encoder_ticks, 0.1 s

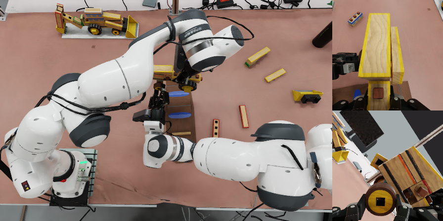R joints 99 44 -18 -100 -83 98 88, 338 79 220, 100 -7 4, -8 -60 79, 51. L joints -62 43 0 -58 17 76 -148, 372 6 260, 7 52 -85, 100 -8 3, 32. Camera -49 27 1057, 31 3 -95, 0 -100 -3
3178,2550,1838,913,1099,3163,3053,51,1347,2538,2047,1383,2246,2911,369,32

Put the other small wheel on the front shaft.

3192,2548,1850,909,1112,3140,3022,11,1347,2536,2047,1380,2242,2908,367,0
